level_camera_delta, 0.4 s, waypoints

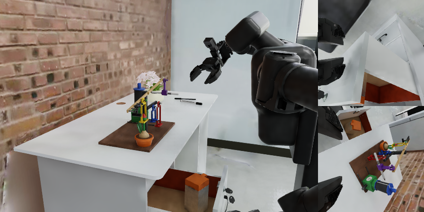R 186 232 1252, -61 61 -50, -64 0 77, 82. L 227 620 711, -31 67 67, -28 -74 61, 30. Camera 423, 0 27 96, 100 0 0

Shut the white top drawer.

R500500500500500500501 L476499510500500500501
